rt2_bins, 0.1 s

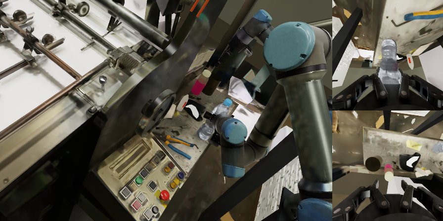R 590 -230 222, 21 3 -98, -12 99 0, 74. L 420 83 133, 25 -81 -53, 95 30 0, 58. Camera 411 999 714, 19 -78 -60, -78 -49 39

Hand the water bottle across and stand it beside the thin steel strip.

0 128 128 128 128 128 128 38 128 128 127 128 128 128 0
